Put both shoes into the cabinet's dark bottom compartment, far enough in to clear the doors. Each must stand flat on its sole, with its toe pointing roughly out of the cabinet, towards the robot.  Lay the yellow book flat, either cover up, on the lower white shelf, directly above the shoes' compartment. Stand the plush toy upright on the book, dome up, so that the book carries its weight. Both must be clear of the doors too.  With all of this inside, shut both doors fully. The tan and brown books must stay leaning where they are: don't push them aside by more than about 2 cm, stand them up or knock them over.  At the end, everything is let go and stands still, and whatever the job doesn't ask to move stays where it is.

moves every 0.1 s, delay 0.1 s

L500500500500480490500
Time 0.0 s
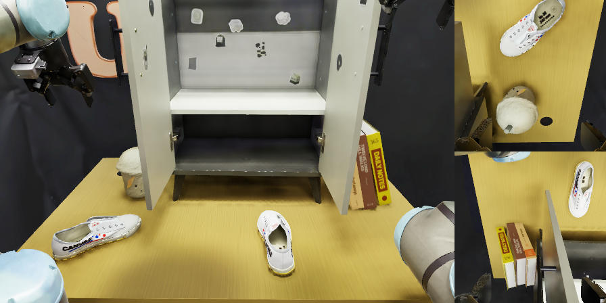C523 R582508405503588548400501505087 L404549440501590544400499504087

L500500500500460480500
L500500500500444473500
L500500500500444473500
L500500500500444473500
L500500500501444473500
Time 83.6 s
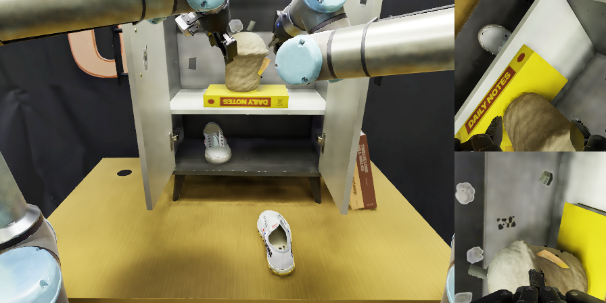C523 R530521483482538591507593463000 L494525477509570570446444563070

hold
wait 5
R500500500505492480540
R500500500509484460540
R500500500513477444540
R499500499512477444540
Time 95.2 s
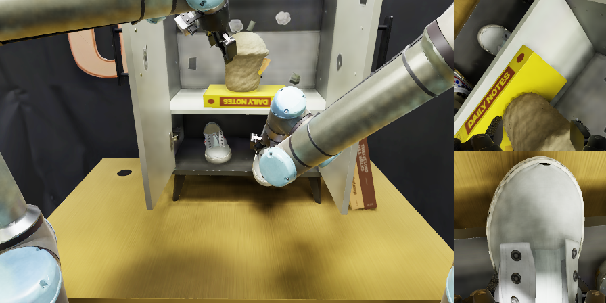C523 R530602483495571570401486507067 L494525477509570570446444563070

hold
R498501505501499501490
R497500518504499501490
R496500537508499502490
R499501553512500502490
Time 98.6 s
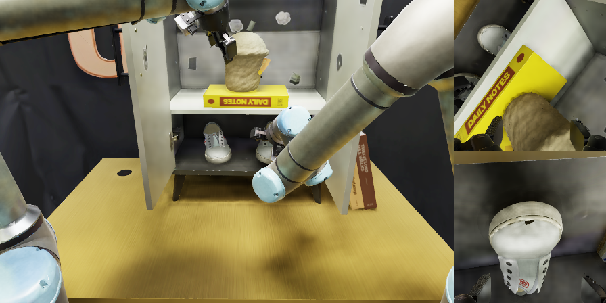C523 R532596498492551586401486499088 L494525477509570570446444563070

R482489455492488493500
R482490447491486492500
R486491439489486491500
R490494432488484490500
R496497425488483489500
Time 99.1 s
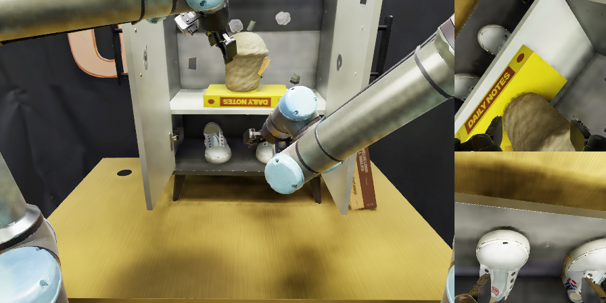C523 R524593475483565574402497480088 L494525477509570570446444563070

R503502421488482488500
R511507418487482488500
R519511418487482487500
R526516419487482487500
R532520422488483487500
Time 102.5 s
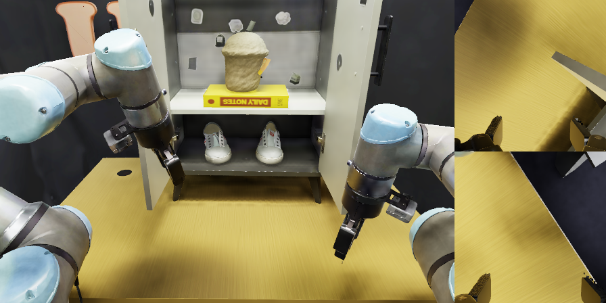C523 R562619392495598520441513420088 L461591408508592539448470580070

L462575469494498505500
L472557480496498504500
L483536488497498503500
L492516495
L497505498
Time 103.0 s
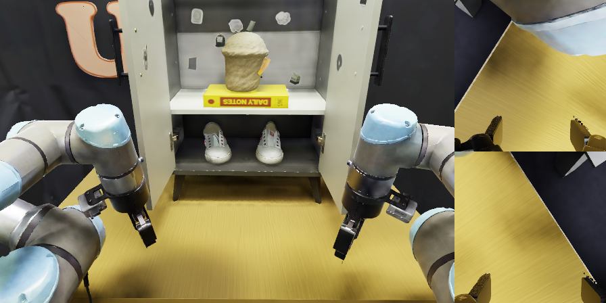C523 R562619392495598520441513420088 L449614399502594534447472580070

L499501500
hold
hold
L490489516500504496460
L480477531499507491460
L473467544499510486460
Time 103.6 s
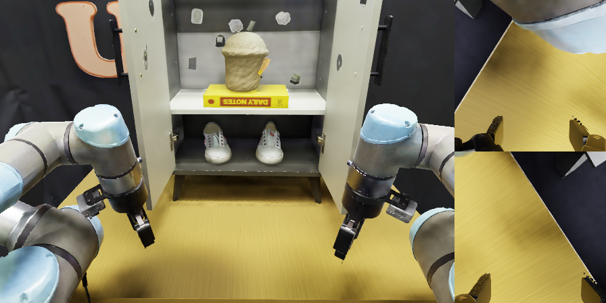C523 R562619392495598520441513420088 L446611404507594533449475583051

L483477530499506490460
L484477532499508490466
L488477533498509488473
L484470544498512483489
L496476536498513482500
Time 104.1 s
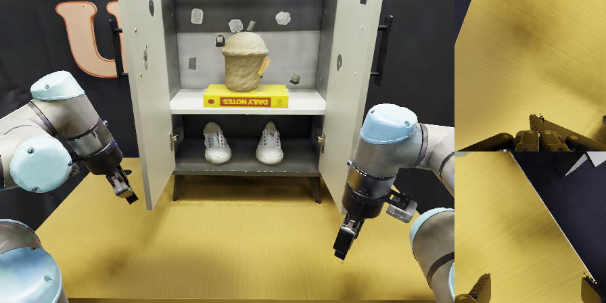C523 R562619392495598520441513420088 L439599420530591527458487590000

L501478532498513482500
L513481523498513482500
L519481519498511483500
L533477513500502488500
L540472512501492493500
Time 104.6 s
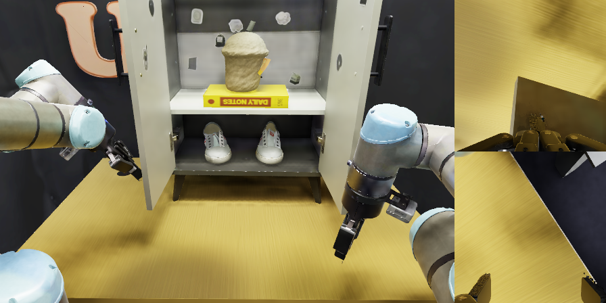C523 R562619392495598520441513420088 L445590431557581516472500596000

L546468512502486495500
L544470515502486496500
L541471518502487496500
L539471520502487496500
L535472523503486496500
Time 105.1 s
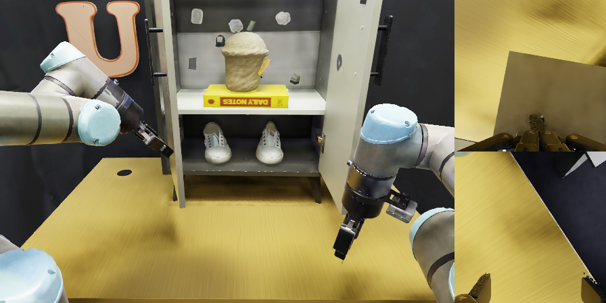C523 R562619392495598520441513420088 L464577437557577530452500588000

L535472526503486496500
L532472529503486496500
L530473531503486496500
L525474533503486497500
L522474533503485497500
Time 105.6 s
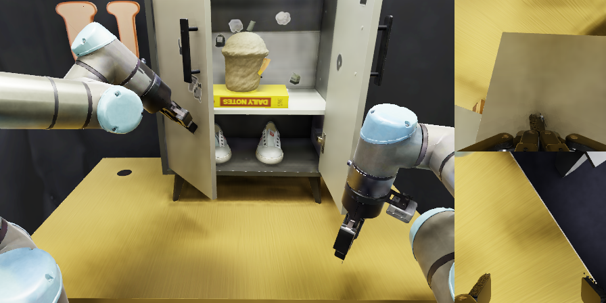C523 R562619392495598520441513420088 L478565449552572546434500575000

L517476533503486497500
L515477532504486497500
L511478533504487497500
L510477534504486497500
L506478533503486497500
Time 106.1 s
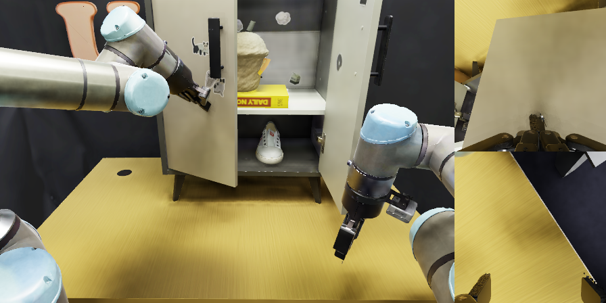C523 R562619392495598520441513420088 L485555464544567560420500559000

L504479532504487498500
L501482528503488498500
L500485525503490499500
L499487519502491498500
L498490515502493499500
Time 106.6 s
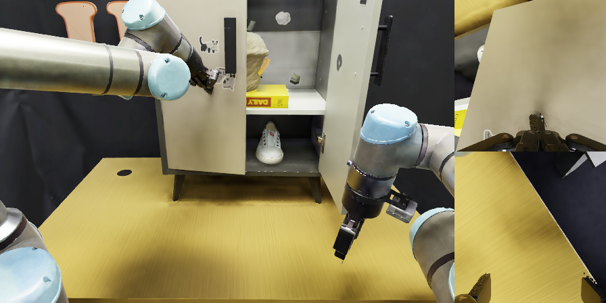C523 R562619392495598520441513420088 L486548476534563570410500544000

L499494508501496499500
L500497504
hold
hold
hold
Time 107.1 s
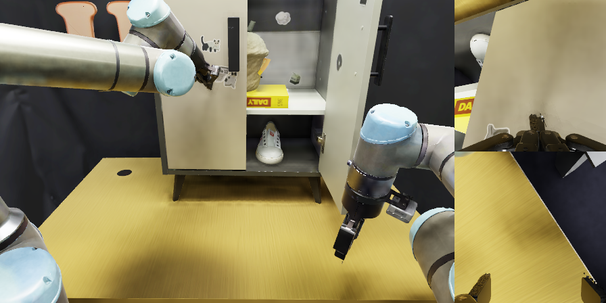C523 R562619392495598520441513420088 L486546478532562572409500541000

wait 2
L500500501
hold
L500499501
hold
L500499501
hold
L500500501
L500499501
hold
L500499501
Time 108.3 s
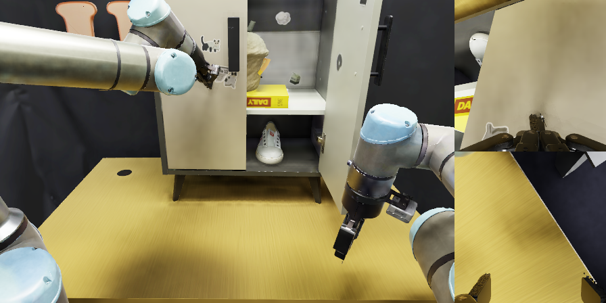C523 R562619392495598520441513420088 L486546478532562572409500541000

L500500501
L500499501
L500499501
hold
L500500501
hold
L500500501
L500499501
hold
L500499501
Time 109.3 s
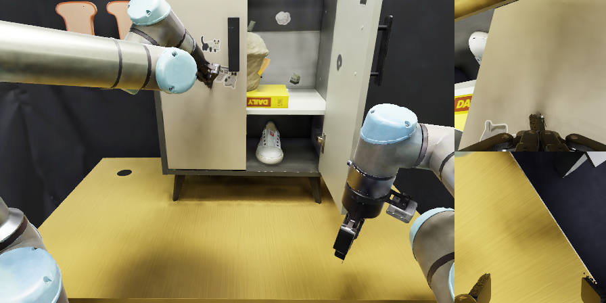C523 R562619392495598520441513420088 L486545479532562572409500541000

L500500501
L500500502
L500500500
hold
L500500499
L499500498
L499500497
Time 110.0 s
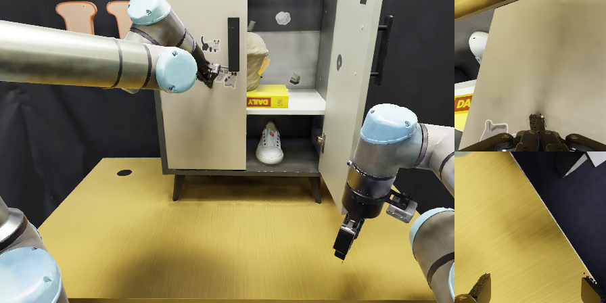C523 R562619392495598520441513420088 L486545479532562572409500541000

L500500498
L496488481
L491477465
L491479468
L496491486
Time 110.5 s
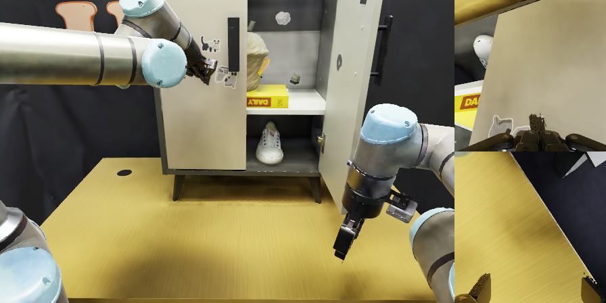C523 R562619392495598520441513420088 L483539470532562572409500541000

hold
hold
hold
R512489514501498504460
R523477528502496507460
R533466542503493512460
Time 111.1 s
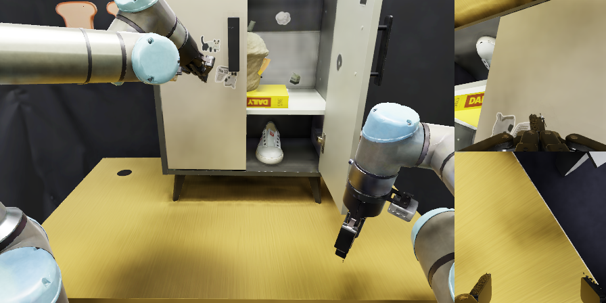C523 R566616396491597521442512419070 L483539470532562572409500541000

R531464544503492513460
R528466546503491515460
R524468544503491516460
R514473541504489517464
R506475537504489518480
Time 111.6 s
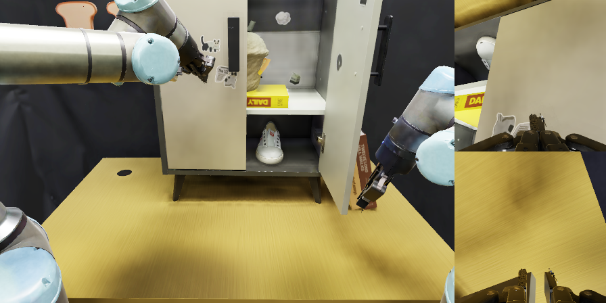C523 R578601415466591523452504412007 L483539470532562572409500541000

R492479529504489518493
R484480522503491517500
R470477516503500512500
R461472515502508507500
R455469516502514504500
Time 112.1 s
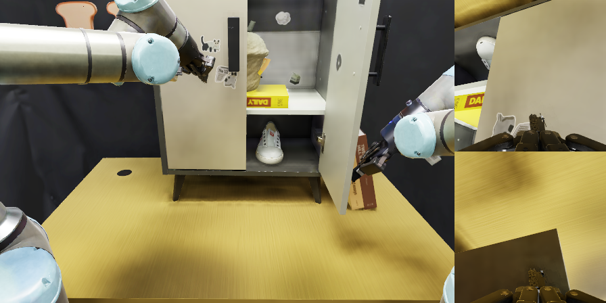C523 R569591426445580525458500409000 L483539470532562572409500541000

R457470518502514504500
R460471521503514504500
R462471523503514504500
R466472526503513504500
R469473527502513504500
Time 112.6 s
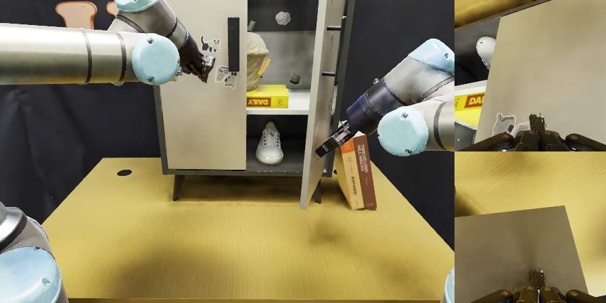C523 R551578435448575540439500421000 L483539470532562572409500541000

R473474530502513503500
R474474532503514503500
R477475534503514503500
R480475534504514503500
R485476534503514503500
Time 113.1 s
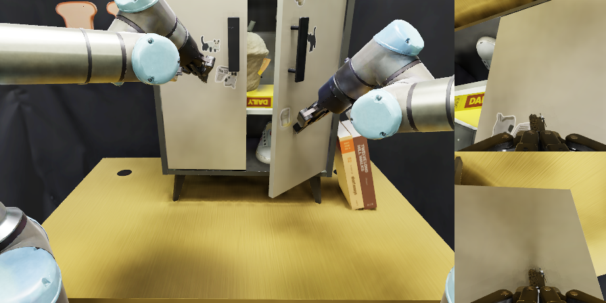C523 R541567450454571554424500435000 L483539470532562572409500541000

R487476535504514503500
R491478534503513503500
R493479533504513502500
R497480531504513502500
R498480531504513502500
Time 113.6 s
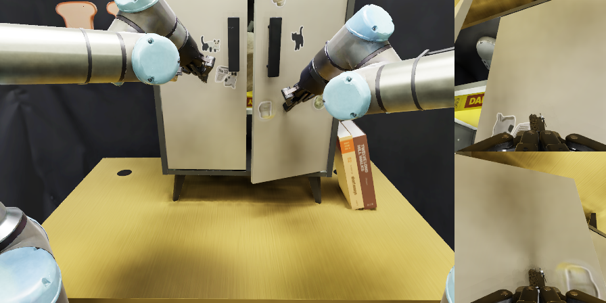C523 R537557465465566566412501452000 L483539470532562572409500541000

R501482527503511502500
R502485524503510502500
R503489518502508501500
R503491516502507501500
R502494509501504500500
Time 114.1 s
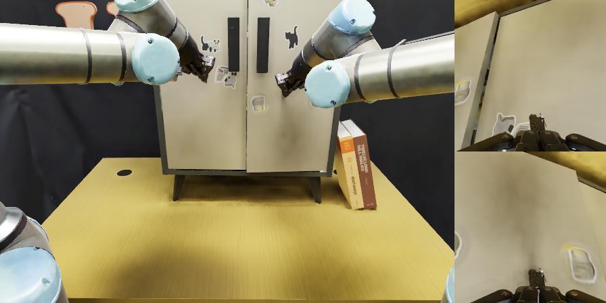C523 R538550475473562574406500466000 L483539470532562572409500541000

R501498504
hold
hold
R500499501
hold
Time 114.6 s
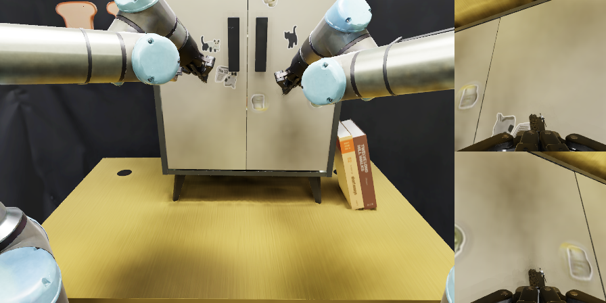C523 R538550476475562574405501467000 L483539470532562572409500541000

hold
R501500501
hold
R501500502
hold
R500499501
R500499501
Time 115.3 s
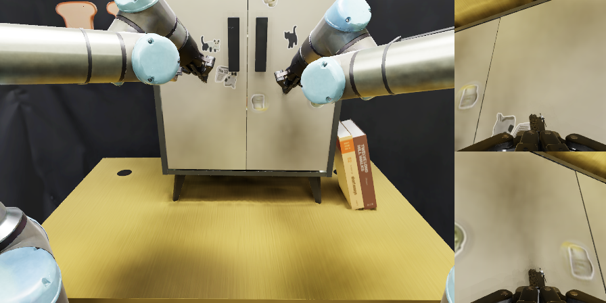C523 R539550476475562574405501468000 L483539470532562572409500541000

hold
R500499501
hold
hold
R500500501
hold
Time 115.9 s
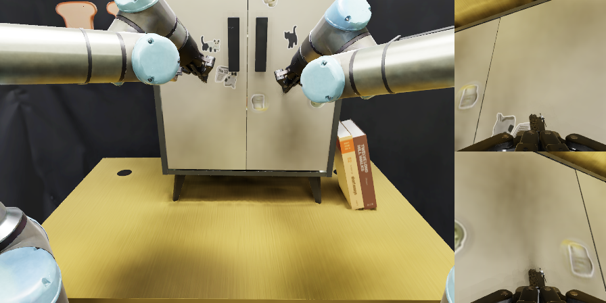C523 R539549476475562574405500467000 L483539470532562572409500541000

hold
R500500500
hold
R500500499
R500500498
R501500497
R500500497
R504488481
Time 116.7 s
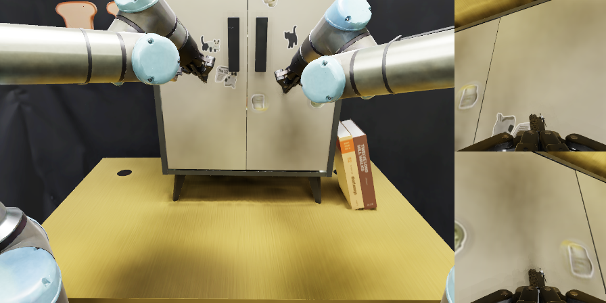C523 R539549476475562574405501468000 L483539470532562572409500541000

R508477464
R507479468
R503491486
hold
hold
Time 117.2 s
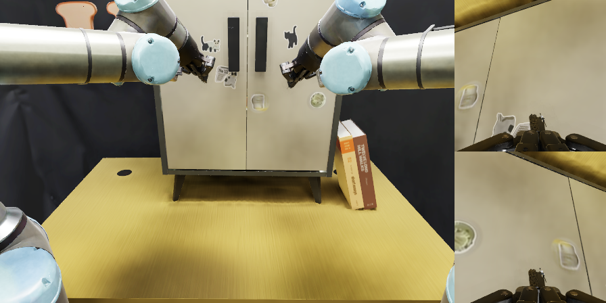C523 R540544467475562574405501467000 L483539470532562572409500541000

hold
R503491487500500500540 L496491487500500500540
R506483474500500500540 L493483475500500500540
R509474462500500500540 L490475463500500500540
R509473460500500500540 L489474461500500500540
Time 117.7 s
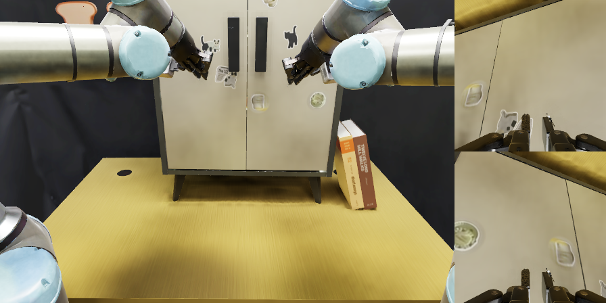C523 R542539460475562574405501468027 L481535463532562572409500541028

R509471458500500500540 L489472458500500500540
R509470457500500500540 L488470458500500500540
R509473460500500500535 L490472461500500500532
R508474463500500501522 L490474464500500500519
R505484478500500501509 L494484478500500500505
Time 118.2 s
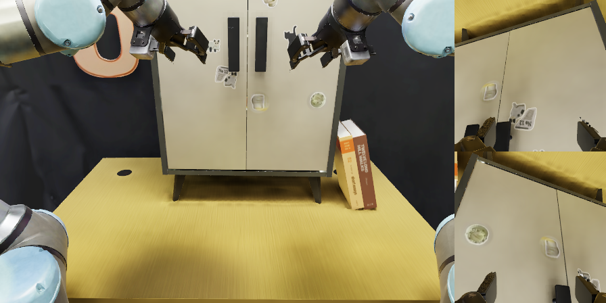C523 R546527442475562574405501468087 L476523445532562572409500541087

R502492490 L497492491
hold
hold
hold
hold
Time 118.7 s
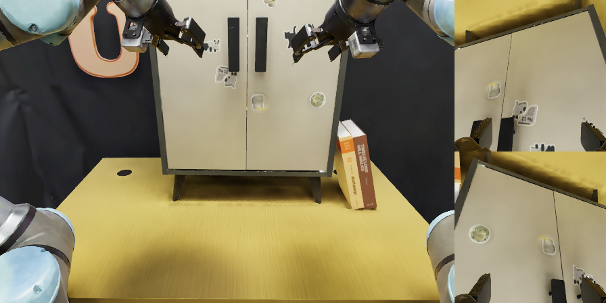C523 R546525439475562574405500468088 L475521443532562572409500541087

hold
hold
hold
hold
hold
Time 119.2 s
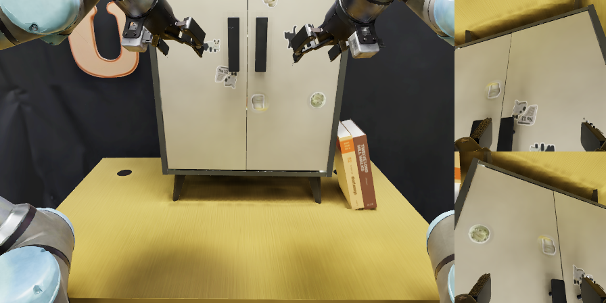C523 R546525439475562574405500468088 L475521443532562572409500541087

hold
hold
hold
hold
hold
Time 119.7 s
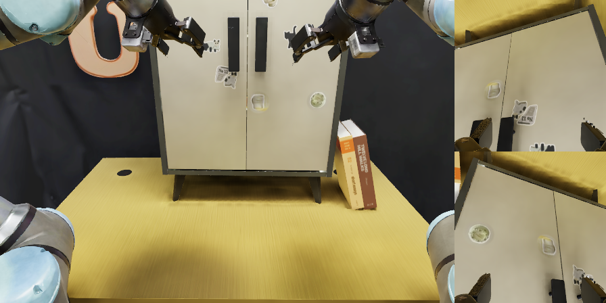C523 R546525439475562574405500468088 L475521443532562572409500541087

done
